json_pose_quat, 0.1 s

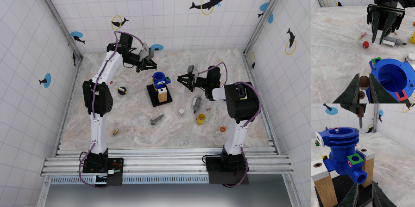R 428 -94 144, 32 94 -10, 95 -32 2, 16. L 462 39 218, 2 -88 -48, -100 0 -3, 11. Camera -174 2 945, 49 4 -87, 0 -100 -4
{"right": {"position": [0.428, -0.094, 0.144], "rotation": [0.385, -0.600, -0.437, -0.549], "gripper": 0.016}, "left": {"position": [0.462, 0.039, 0.218], "rotation": [0.352, 0.602, -0.613, 0.372], "gripper": 0.011}}

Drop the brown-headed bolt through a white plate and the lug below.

{"right": {"rotation": [0.386, -0.601, -0.436, -0.548], "gripper": 0.015}, "left": {"position": [0.473, 0.039, 0.185], "rotation": [0.342, 0.614, -0.608, 0.370], "gripper": 0.004}}
